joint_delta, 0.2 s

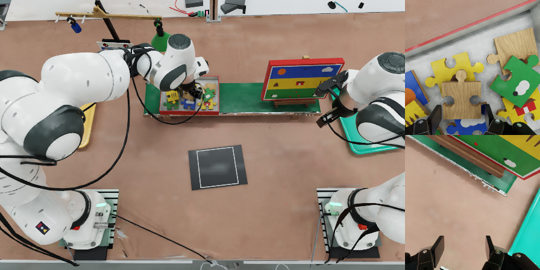R joints 43 -40 -22 -164 -18 125 7, 293 -405 211, 0 0 -100, 49 -87 0, 61. L joints -41 25 -1 -112 0 137 -19, 463 117 99, 0 0 -100, -38 -92 0, 62. Camera -39 29 1042, 32 3 -95, -1 -100 -3

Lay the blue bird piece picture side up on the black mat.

R500500500500500500500501 L502503499504497501503459
